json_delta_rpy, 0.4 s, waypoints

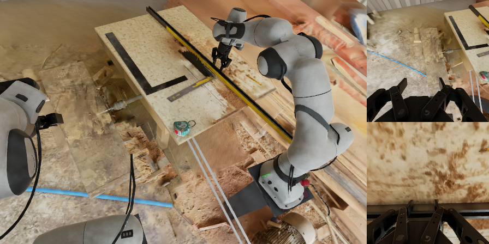R 699 -434 36, -11 12 -99, -97 -24 8, 60. L 344 449 397, 47 1 -88, -1 -100 -1, 88. Camera -75 253 992, 43 -30 -85, -39 -91 12

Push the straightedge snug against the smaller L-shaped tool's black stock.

{"right": {"position": {"x": 1.9, "y": 14.9, "z": 1.0}, "rotation": {"roll": 1.5, "pitch": -0.6, "yaw": 0.2}}, "left": {"position": {"x": 0.0, "y": 0.1, "z": 0.2}, "rotation": {"roll": 0.0, "pitch": 0.1, "yaw": 0.0}, "grip": 1.00}}
